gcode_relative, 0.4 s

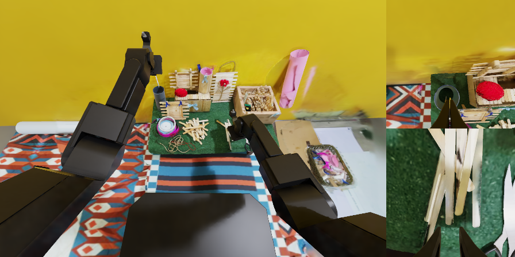R 555 -185 33, 10 4 -99, 29 -96 -1, 19. L 749 193 281, 66 0 -75, 0 -100 0, 1. Base. Camera 220 23 692, 50 0 -86, 1 -100 0

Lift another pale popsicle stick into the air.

T1 G91 G1 X-1.8 Y-0.9 Z-6.8 A-0.2 B0.9 C-0.1 S20.1
T2 G91 G1 X0.2 Y1.2 Z0.4 A0.0 B0.0 C0.0 S0.0
